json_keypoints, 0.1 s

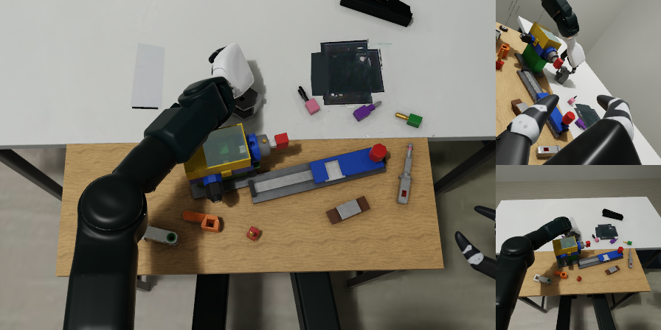R 335 -299 228, 56 82 -5, 67 -42 61, 41, tips 9 66 189, 25 125 187, 7 87 132, -14 98 127, -34 112 121. L 639 92 48, 18 20 -96, 79 -62 1, 53, tips 9 92 189, -1 147 196, 15 94 146, 37 102 140, 57 114 131. Camera 180 39 1017, 29 0 -96, 1 -100 0
{"right": {"points": [267.2, -398.1, 233.8, 314.2, -286.3, 209.0, 355.4, -312.0, 246.3], "thumb": [9.1, 66.1, 188.9], "index": [24.8, 125.2, 187.4], "middle": [7.1, 87.2, 131.7], "ring": [-14.4, 98.1, 126.9], "little": [-33.8, 112.1, 120.9]}, "left": {"points": [618.2, 67.8, 163.6, 667.8, 69.4, 48.5, 610.6, 114.3, 47.4], "thumb": [9.0, 91.7, 188.6], "index": [-1.2, 146.9, 195.9], "middle": [15.2, 94.1, 146.0], "ring": [37.0, 101.9, 139.6], "little": [57.1, 113.6, 131.4]}}

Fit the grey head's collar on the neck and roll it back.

{"right": {"points": [267.3, -398.3, 234.0, 311.6, -284.8, 206.7, 358.1, -313.9, 248.9], "thumb": [9.1, 66.2, 188.9], "index": [24.7, 124.6, 187.2], "ring": [-14.4, 98.2, 126.8]}, "left": {"points": [618.8, 68.3, 165.9, 648.7, 85.2, 50.3, 630.3, 99.7, 50.0], "thumb": [8.9, 91.5, 188.7], "index": [-1.1, 146.6, 195.9]}}
